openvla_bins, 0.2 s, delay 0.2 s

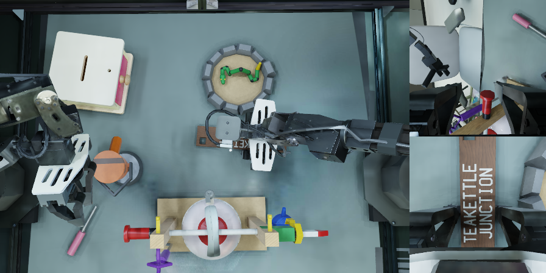R 97 7 851, -33 8 94, 8 -99 12, 48. L -206 126 605, 2 84 55, -2 -54 84, 41. Camera 858, 0 -12 -99

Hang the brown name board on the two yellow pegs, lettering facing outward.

128 126 107 123 129 129 21 128 128 128 128 128 128 171
